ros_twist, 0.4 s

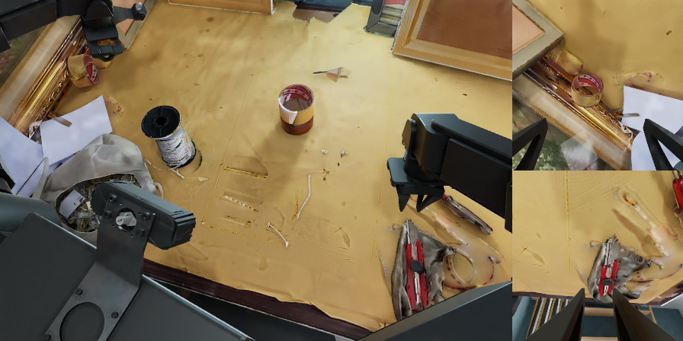R 503 -250 96, -33 -15 -93, 39 -92 1, 28. L 566 529 188, 4 48 -87, -63 -66 -40, 99. Base. Camera 169 -177 759, 37 31 -88, 47 -88 -11

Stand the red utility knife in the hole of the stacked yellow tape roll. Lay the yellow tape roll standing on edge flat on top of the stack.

right_twist: {linear: {x: -0.051, y: -0.043, z: -0.033}, angular: {x: -0.06, y: 0.13, z: -0.06}}
right_gripper: {position: 0.029}
left_twist: {linear: {x: -0.012, y: 0.088, z: -0.059}, angular: {x: 0.17, y: 0.06, z: -0.13}}
left_gripper: {position: 0.100}
cmd_vel: {linear: {x: 0.000, y: 0.000}, angular: {z: 0.000}}
